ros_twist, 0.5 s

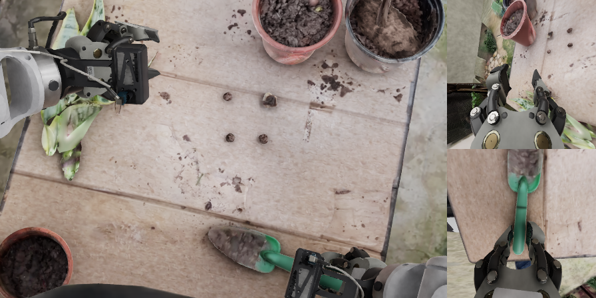R 250 -146 16, 2 50 -87, 100 -3 0, 27. L 475 169 158, 57 -64 -51, -78 -22 -59, 45. Camera 202 -6 1024, 19 5 -98, 25 -97 0

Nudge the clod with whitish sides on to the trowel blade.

right_twist: {linear: {x: 0.008, y: -0.002, z: 0.032}, angular: {x: 0.00, y: 0.00, z: 0.00}}
right_gripper: {position: 0.000}
left_twist: {linear: {x: 0.003, y: -0.034, z: -0.020}, angular: {x: 0.12, y: -0.09, z: -0.22}}
left_gripper: {position: 0.045}
